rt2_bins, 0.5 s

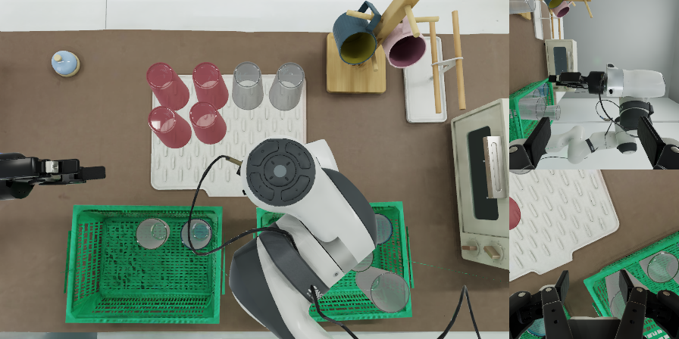R 495 -70 212, 3 -8 -100, -41 -91 6, 61. L 512 234 341, 8 -100 0, -1 0 100, 87. Camera 453 -16 879, 11 -2 -99, -1 -100 2

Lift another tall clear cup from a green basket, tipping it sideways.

0 99 132 115 128 133 117 164 128 128 128 128 128 128 0
